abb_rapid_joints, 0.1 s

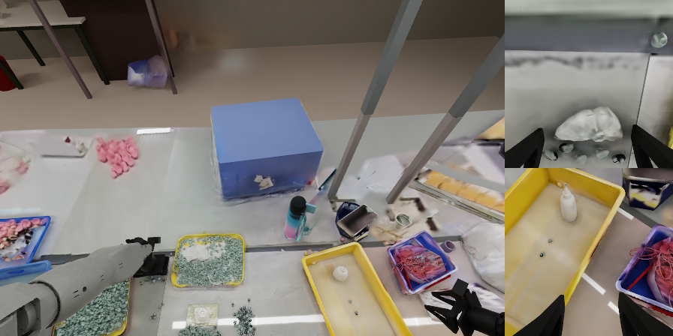R joints 39 -36 -16 98 -7 -8 46, 322 -440 200, 52 47 -71, 67 -74 0, 44. L joints 38 47 -87 -54 97 39 -12, 472 443 14, 1 0 -100, 4 -100 0, 72. Torso joints -30. Base. Camera 160 62 995, 64 1 -76, -1 -100 -2
T_ROB_R: MoveAbsJ [39.4,-36.0,-16.4,98.1,-7.4,-7.8,46.3], vmax, fine, tool0;
T_ROB_R: g_MoveTo 44.1;
T_ROB_L: MoveAbsJ [37.9,47.2,-87.1,-54.5,97.0,39.1,-11.6], vmax, fine, tool0;
T_ROB_L: g_MoveTo 71.5;
Set_torso [-30.0];
Set_base [0.0,0.0,0.0];

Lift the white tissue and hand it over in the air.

T_ROB_R: g_MoveTo 44.8;
T_ROB_L: MoveAbsJ [37.9,47.0,-87.1,-54.2,97.0,39.0,-11.5], vmax, fine, tool0;
T_ROB_L: g_MoveTo 70.6;
